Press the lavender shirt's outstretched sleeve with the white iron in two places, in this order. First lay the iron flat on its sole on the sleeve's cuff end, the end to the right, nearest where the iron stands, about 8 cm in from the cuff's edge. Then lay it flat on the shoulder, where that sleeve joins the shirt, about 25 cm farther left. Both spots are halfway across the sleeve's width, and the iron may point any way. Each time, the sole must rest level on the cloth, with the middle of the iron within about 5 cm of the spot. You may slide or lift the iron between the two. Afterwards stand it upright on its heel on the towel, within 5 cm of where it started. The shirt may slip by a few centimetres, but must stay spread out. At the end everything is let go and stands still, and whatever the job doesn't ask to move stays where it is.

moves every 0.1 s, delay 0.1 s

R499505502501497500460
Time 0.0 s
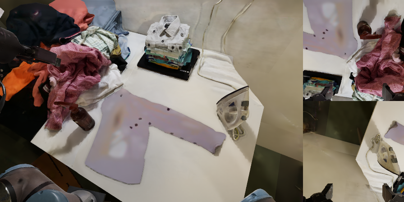C557 R610589304507588547402497520087 L414584345510587548403499523088

R498511504502494501460
R495526509505485502460
R492538514508477504490
R489552519511468505460
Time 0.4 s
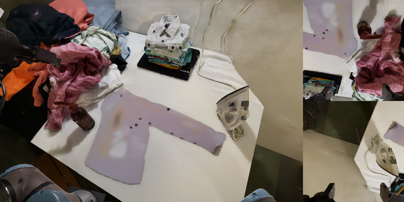C557 R609593306502587549401496512066 L414584345510587548403499523088

R487561522513462506474
R485566523515458507489
R484568524516455507493
R482568523516454508500
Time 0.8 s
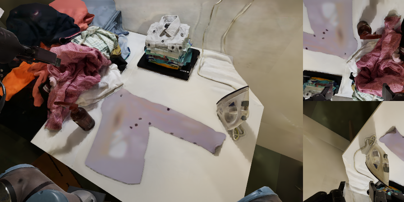C557 R606606310484582554402491483043 L414584345510587548403499523088

R481568523517453508500
R480567522517452508500
R478567521517451508500
R476565520517450509500
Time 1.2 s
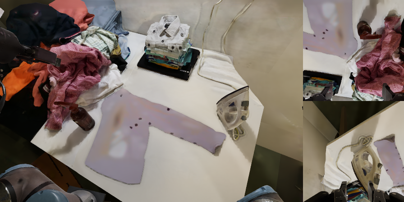C557 R602623316457573553417490445041 L414584345510587548403499523088

R475565519518450509500
R474562518518450509500
R473561517518449509500
R470558515518450509500
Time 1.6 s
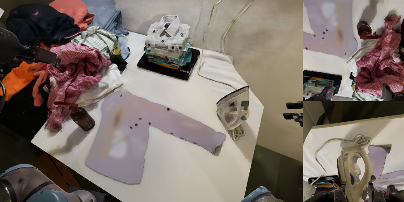C557 R597638321432563539447495415041 L414584345510587548403499523088

R469555513517451508500
R469547509515456507500
R470540507513462507500
R474530504509472505500
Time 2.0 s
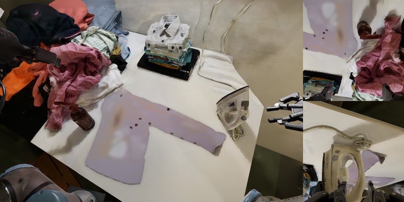C557 R589651324417554516485506401041 L414584345510587548403499523088

R478523503506481504500
R485514502504489502500
R490509501502494501500
R495504501
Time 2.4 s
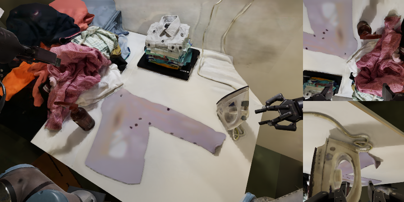C557 R584657325414550503504512401041 L414584345510587548403499523088

R498502501
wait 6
R495503499500501500500
R490506498500502500500
R479512498500504500500
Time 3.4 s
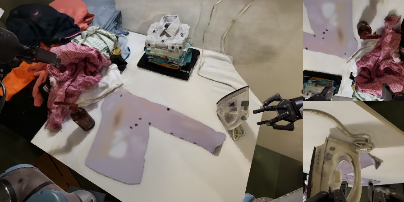C557 R583659325413550502505513401041 L414584345510587548403499523088

R469517498500506500500
R462521499500506500500
R458523500500504500500
R460522500
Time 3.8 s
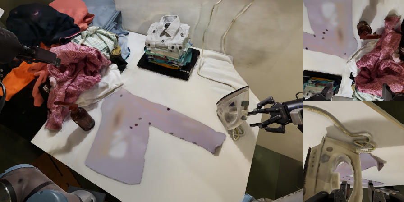C557 R577662325414550505502513401041 L414584345510587548403499523088

R463520500
R471515500
R478512500
R486508500500501500460
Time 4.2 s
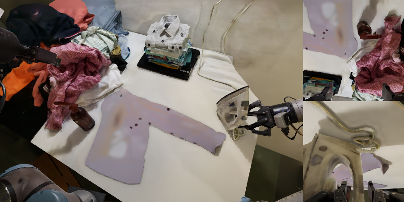C557 R568667326414550506500513401041 L414584345510587548403499523088

R491505500500501500460
R495503499500500500460
R497501499
R498500499500500500467
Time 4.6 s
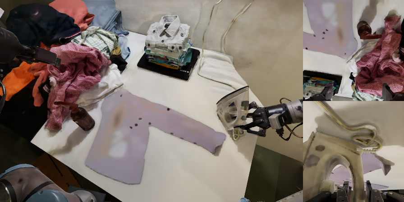C557 R565669326414550507500513401023 L414584345510587548403499523088

R499500499500500500478
R499500499500500500478
R499500499500500500478
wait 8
R500492501
R500484501
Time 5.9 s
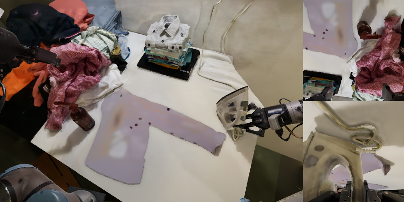C557 R565669325414550507500513401023 L414584345510587548403499523088

R496465498494502500490
R492449496489504500490
R484440491478506501490
R477436487469509502490
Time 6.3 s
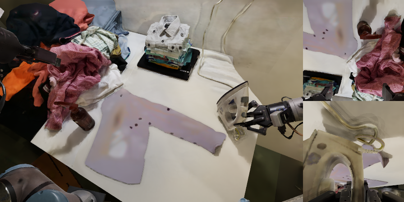C557 R564662325414550505499509400023 L414584345510587548403499523088

R470442484461511503490
R465449483455513504490
R462460484451513505490
R460469486449514507490
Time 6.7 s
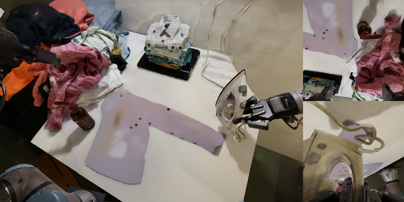C557 R557648321413548498491478403023 L414584345510587548403499523088

R459480489447514509490
R458487492446515510490
R459496496445515512490
R459502499445515514490
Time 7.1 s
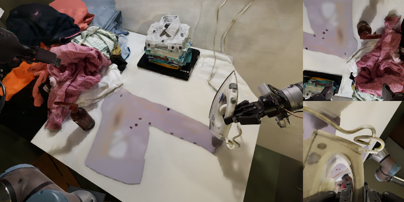C557 R547642318408539489483438423023 L414584345510587548403499523088

R461508503446515516490
R462512506446515518490
R466520508449514519490
R469528509452513519490
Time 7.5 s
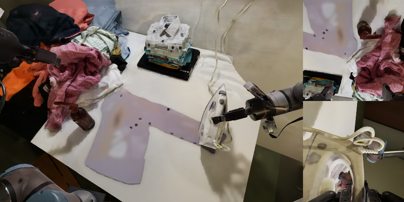C557 R538643318403521487486409460023 L414584345510587548403499523088

R475537509460511517490
R480543508466509515490
R486546506477507510490
R491546503485504507490
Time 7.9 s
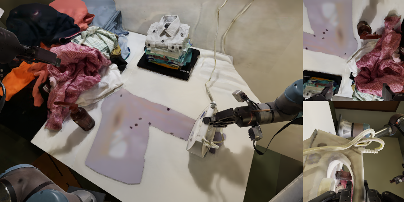C557 R531651320400502493498400495023 L414584345510587548403499523088

R495538501492502504490
R497531500496501502490
R499520500
R499513500
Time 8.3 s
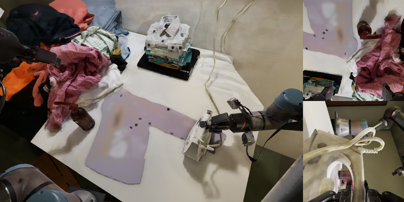C557 R530660321400497496503400504023 L414584345510587548403499523088

R500507500
R500504500
R500502500
hold
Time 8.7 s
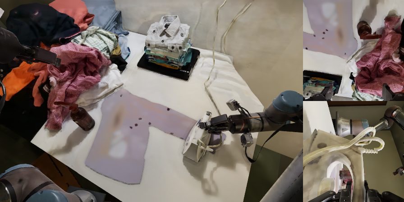C557 R530662321400497496503400504023 L414584345510587548403499523088

hold
hold
hold
hold
hold
R500501500
hold
R500502500
R500502500
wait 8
R499493500
R499486500
R483478509500496500490
R466472517500492500490
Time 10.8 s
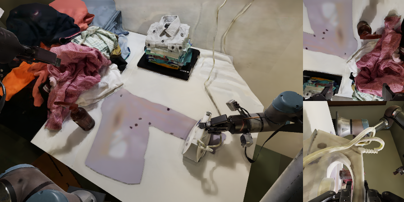C557 R529662321400497496503400505023 L414584345510587548403499523088

R446476528501487500490
R431482535501484500490
R420489540501482500490
R414494542501480499490
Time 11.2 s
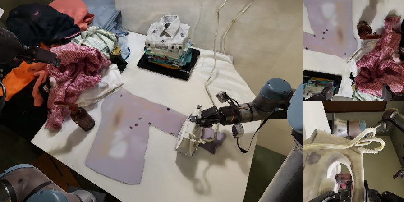C557 R519657326401497487503400505023 L414584345510587548403499523088

R412496543501480499490
R411497544500479499490
R417501541500481500490
R423505538500482500490
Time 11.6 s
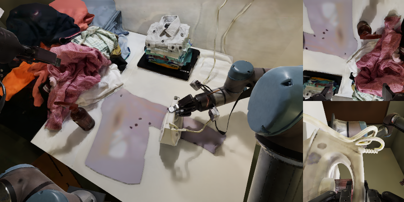C557 R498656337405498470501400505023 L414584345510587548403499523088

R437513530500486500490
R450519523500489500490
R467521515500492500490
R480520509500495500490
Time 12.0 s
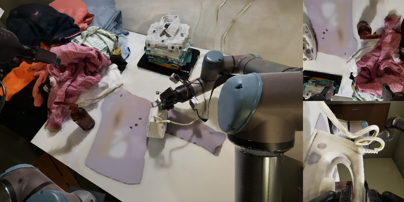C557 R483658345409498458500400505023 L414584345510587548403499523088

R489514505
R495509502
R497504501
R498503501
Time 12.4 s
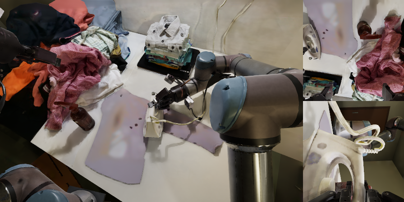C557 R479662347410497456500400505023 L414584345510587548403499523088

R499502500
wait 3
R499493500
R499486500
R510472495507500500490
R521459489514500499490
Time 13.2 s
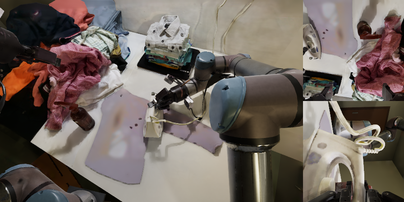C557 R479662347410497456500400505023 L414584345510587548403499523088

R537453482523499499490
R550453478530499499490
R559460474535499498490
R565467472539499498490
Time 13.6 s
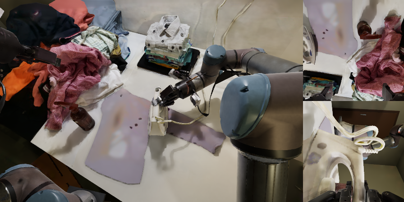C557 R487652343411505455500401489023 L414584345510587548403499523088

R568475472541499498490
R570481473542499498490
R571486474543499498490
R572489476543499498490
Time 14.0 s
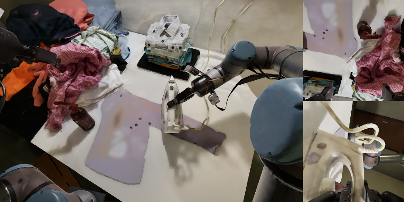C557 R503646337411521459498410457023 L414584345510587548403499523088

R573493478543499498490
R574495479544498498490
R574500481544498499490
R574503483544498499490
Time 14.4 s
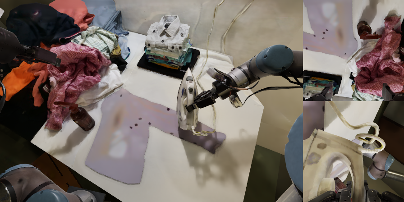C557 R520644331412536468498430428023 L414584345510587548403499523088

R574508486544498499490
R574512488544499499490
R574517490544499499490
R573521492543499499490
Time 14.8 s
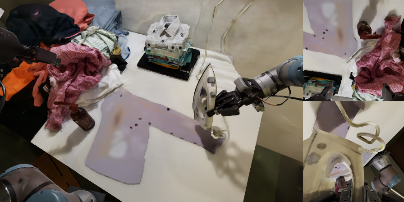C557 R538646327413545482499461408023 L414584345510587548403499523088

R570527494541499499490
R566532495539499499490
R556538497533499499490
R546543498528499499490
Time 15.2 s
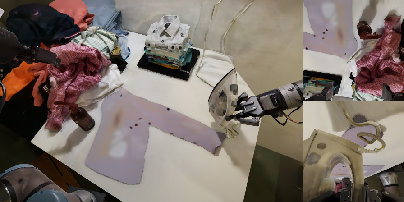C557 R555652326413549498499494400023 L414584345510587548403499523088

R531544499519499499490
R519544500512500500490
R511536500507500500490
R505528501504500500490
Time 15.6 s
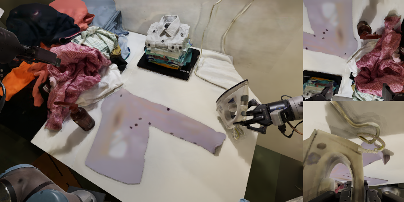C557 R564663325413550506500512401023 L414584345510587548403499523088

R503518501
R501511501
R501505501
R501503501
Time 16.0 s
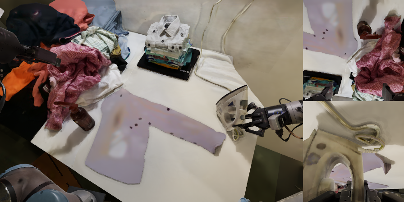C557 R564668325413549507500515401023 L414584345510587548403499523088

hold
hold
hold
hold
R501500500500500500518
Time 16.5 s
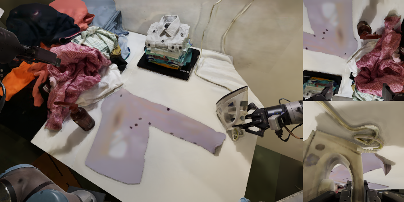C557 R564668325413549507500515401023 L414584345510587548403499523088

R501500500500500500518
R505498500500500500518
R508496500500500500518
R518490499500500500518
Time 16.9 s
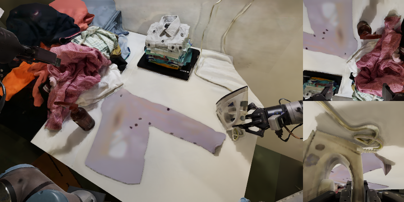C557 R565668325413549507500515401030 L414584345510587548403499523088

R528484499
R538477498
R547470497
R550464497
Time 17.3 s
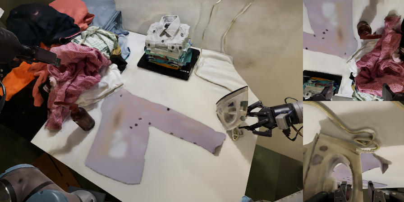C557 R570665325413549507500515401041 L414584345510587548403499523088

R552460496
R547458496
R543457497
R533464497
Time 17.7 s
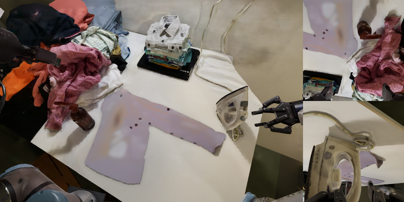C557 R582657324413549507500515401041 L414584345510587548403499523088

R525470498
R516480499
R509487500
R505492500
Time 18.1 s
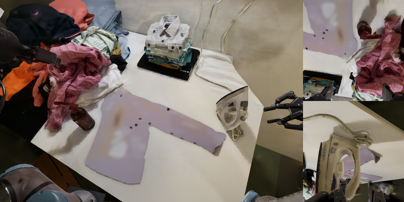C557 R589650323413549507500515401041 L414584345510587548403499523088

R503495500
R502497500
R502498500
hold
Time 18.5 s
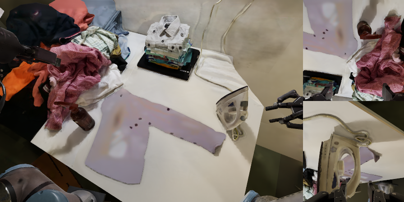C557 R589648323413549507500515401041 L414584345510587548403499523088

hold
hold
hold
hold
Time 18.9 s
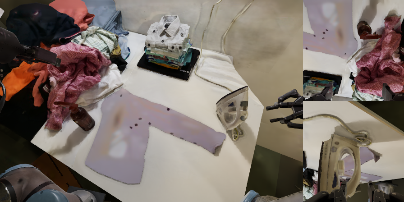C557 R590648323413549507500515401041 L414584345510587548403499523088

hold
hold
hold
hold
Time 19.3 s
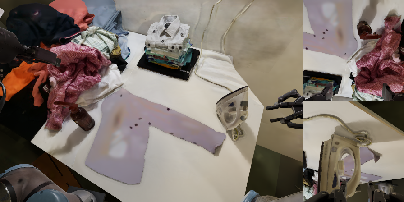C557 R590648323413549507500515401041 L414584345510587548403499523088

hold
hold
hold
hold
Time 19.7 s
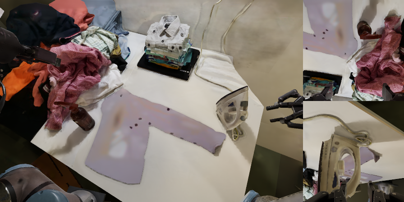C557 R590648323413549507500515401041 L414584345510587548403499523088

done
